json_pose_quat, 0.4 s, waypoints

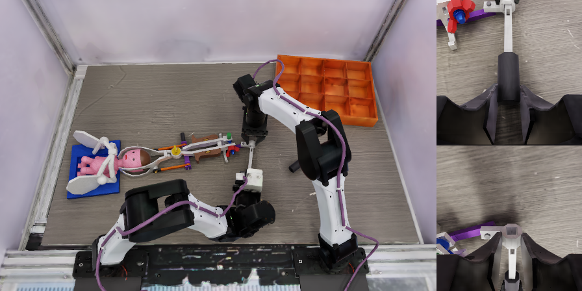R 380 -111 35, 17 -2 -98, -14 -99 0, 23. L 234 -90 26, 95 -15 -26, -15 -99 1, 24. Camera -162 -9 962, 49 1 -87, -1 -100 -2
{"right": {"position": [0.380, -0.111, 0.035], "rotation": [0.005, 0.994, -0.071, 0.088], "gripper": 0.023}, "left": {"position": [0.234, -0.090, 0.026], "rotation": [0.049, 0.792, -0.059, 0.606], "gripper": 0.024}}

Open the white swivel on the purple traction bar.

{"right": {"gripper": 0.020}, "left": {"position": [0.247, -0.090, 0.026], "rotation": [0.043, 0.792, -0.059, 0.606], "gripper": 0.020}}
